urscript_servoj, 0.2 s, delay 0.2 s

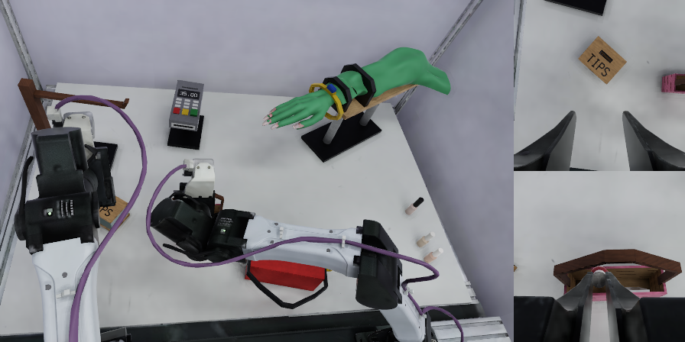R joints 69 131 112 -31 57 47, 311 163 128, 91 4 -41, 3 -100 -3, 13. L joints 11 58 65 -48 3 1, 271 353 242, 75 10 -65, 14 -99 1, 46. Camera -118 200 859, 56 -21 -80, -11 -98 18
servoj([1.2073, 2.2897, 1.9465, -0.5333, 0.9914, 0.8140]) # right
rq_move(217) # right
servoj([0.1909, 1.0106, 1.1344, -0.8299, 0.0583, 0.0105]) # left
rq_move(121) # left

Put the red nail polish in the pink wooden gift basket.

servoj([1.2009, 2.3341, 1.9382, -0.5487, 0.9375, 0.8380]) # right
rq_move(255) # right
rq_move(122) # left
